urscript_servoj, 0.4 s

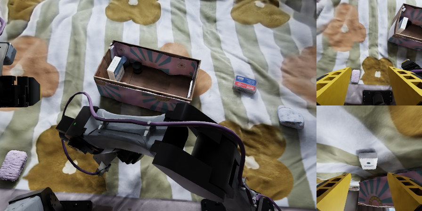R joints 67 123 88 -68 24 -65, 199 47 68, 30 -34 -89, 72 70 -2, 74. L joints 16 66 73 -70 7 14, 252 301 258, 46 0 -89, 1 -100 1, 74. Camera -6 -9 704, 45 -4 -89, -1 -100 3
servoj([1.1698, 2.1408, 1.5409, -1.1825, 0.4219, -1.1293]) # right
rq_move(52) # right
servoj([0.2810, 1.1593, 1.2733, -1.2224, 0.1285, 0.2460]) # left
rq_move(53) # left

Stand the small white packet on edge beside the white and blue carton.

servoj([1.1752, 2.1487, 1.5114, -1.1356, 0.4375, -1.1372]) # right
rq_move(54) # right
servoj([0.2840, 1.1624, 1.2827, -1.2186, 0.1339, 0.2489]) # left
rq_move(56) # left
